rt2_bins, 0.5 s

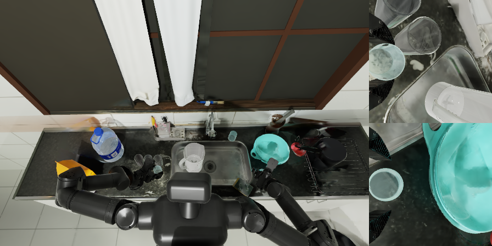R 301 -476 58, 42 -31 -85, -59 -81 0, 80. L 334 204 55, 48 -39 -79, -62 -78 0, 53. Camera -113 4 1321, 54 1 -84, -1 -100 -2

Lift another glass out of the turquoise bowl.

0 130 126 124 128 127 129 181 128 128 151 127 129 129 94
